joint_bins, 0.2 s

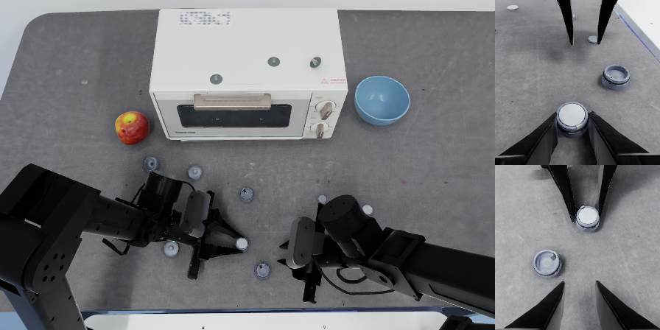R joints 45 79 26 1 -20 -25, 180 -47 37, 16 64 -75, 97 -25 -1, 26. L joints -24 110 34 13 62 61, 209 44 10, -16 -90 -41, -98 18 0, 26. Camera 5 23 779, 44 0 -90, -2 -100 -1

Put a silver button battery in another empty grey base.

97 105 113 101 101 85 83 128 128 128 128 128 129 57
